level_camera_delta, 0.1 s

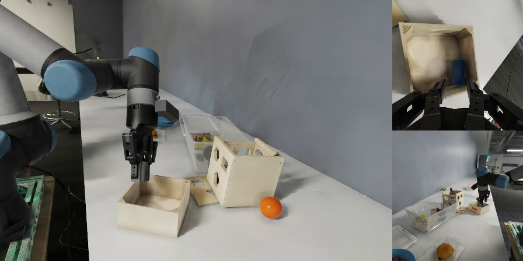R -106 270 474, 8 86 -50, -28 -46 -84, 35. Camera 367, 3 31 95, 100 -8 0

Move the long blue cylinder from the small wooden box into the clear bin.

R509519487504514523501
